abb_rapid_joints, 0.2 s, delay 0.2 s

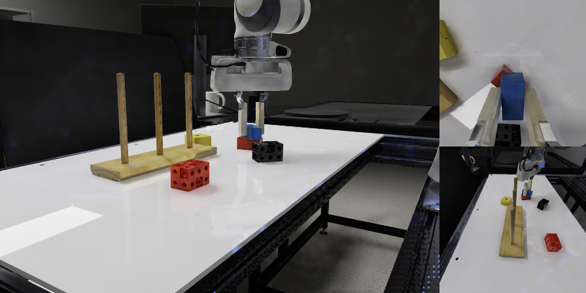R joints -19 14 5 -142 -3 156 72, 463 -110 48, 0 0 -100, -61 -79 0, 29. Camera 31 704 190, 53 -82 -20, -84 -54 0
MoveAbsJ [-18.7,13.9,5.2,-141.9,-3.0,156.4,71.5], vmax, fine, tool0;
g_MoveTo 28.7;

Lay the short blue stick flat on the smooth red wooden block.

MoveAbsJ [-18.6,14.7,5.0,-141.1,-3.2,156.3,72.0], vmax, fine, tool0;
g_MoveTo 0.0;
